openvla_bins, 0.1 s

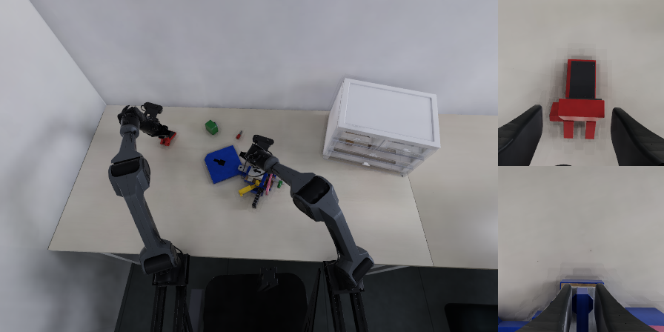R 52 -14 1075, 15 10 98, 93 34 -17, 16. L -376 -145 1104, 14 11 98, 94 31 -17, 51. Camera 992, -1 -46 -89

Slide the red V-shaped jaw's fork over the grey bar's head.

128 128 128 128 128 128 41 128 128 130 128 128 128 134
